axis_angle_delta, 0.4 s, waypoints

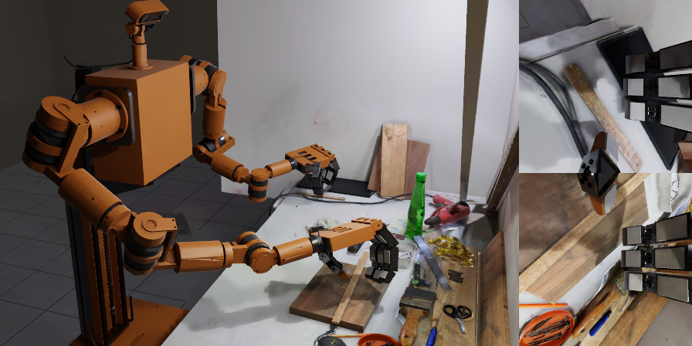R 688 -56 64, 13 -10 -99, -98 15 -15, 44, tips -133 -53 131, -142 -102 131, -120 -130 129, -98 -156 116. L 414 601 22, -5 -3 -100, -25 97 -2, 44, tips -133 60 129, -137 109 125, -113 137 126, -90 162 116. Base. Camera 923 -1448 861, -33 88 -34, 94 35 0

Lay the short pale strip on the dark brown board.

right position: 0.0 0.0 0.0; rotation: -0.70 -0.67 -0.26 0.4; gripper: 4.3; thumb: 0.1 0.2 0.2; index: 0.1 0.0 0.0; middle: 0.1 0.1 0.0; ring: 0.1 0.0 0.0
left position: 0.0 0.1 -0.7; rotation: -0.13 -0.22 -0.97 0.3; gripper: 4.3; thumb: 0.0 0.0 0.0; index: 0.0 0.0 -0.1; middle: 0.0 -0.1 -0.6; ring: 0.1 -0.1 0.0
base: 0.0 0.0 0.0
